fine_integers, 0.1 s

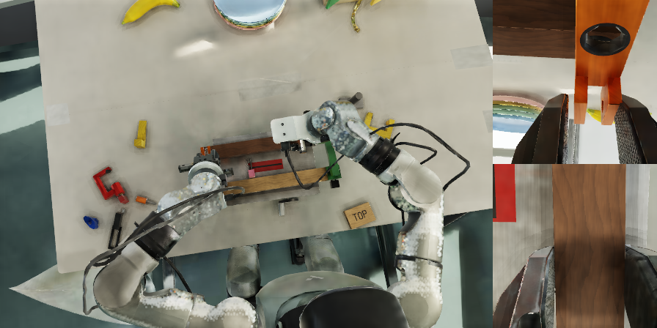R 338 -15 83, -2 42 -91, 100 5 1, 30. L 314 172 130, 61 2 -79, -8 100 -4, 20. Camera 176 101 833, 16 -2 -99, -10 -99 0
33786,-1490,8284,-19252,-20277,-4353,2988,31429,17220,12988,-1183,24769,-127,2012

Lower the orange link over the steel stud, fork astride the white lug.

33773,-1490,8284,-19245,-20284,-4356,0,31413,17212,13313,-1232,24727,-108,0
